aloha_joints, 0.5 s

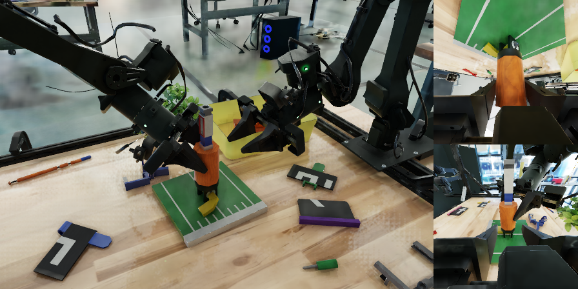R joints -18 91 14 60 -22 -6, 50 -99 116, -9 96 -27, 100 9 0, 42. L joints 20 117 78 -18 42 -132, 43 -27 104, -51 -59 -62, 76 -65 0, 45. Camera -391 168 452, 75 -37 -55, -45 -89 0
[0.342, 2.047, 1.353, -0.319, 0.735, -2.312, 0.56, -0.313, 1.585, 0.250, 1.049, -0.384, -0.113, 0.52]

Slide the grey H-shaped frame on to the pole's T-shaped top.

[0.355, 2.029, 1.354, -0.342, 0.739, -2.294, 0.80, -0.313, 1.585, 0.250, 1.049, -0.384, -0.113, 0.53]
